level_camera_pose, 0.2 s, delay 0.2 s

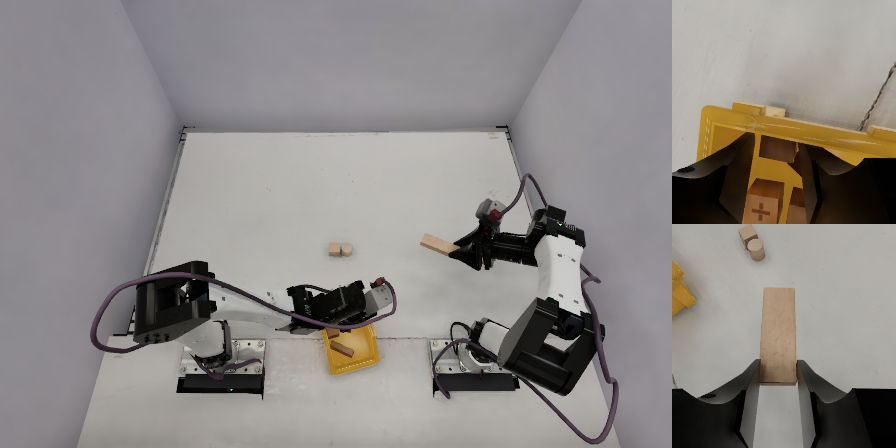R 287 795 384, -81 41 42, 49 8 87, 30. L 45 916 280, 58 72 38, 40 15 -90, 38. Camera 963, 0 87 50, 100 0 0
R572699346419541542549508587030 L511729320558572538540515410038

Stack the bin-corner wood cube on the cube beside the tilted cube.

R572699346419541542549508587000 L512733319558573535538513409038
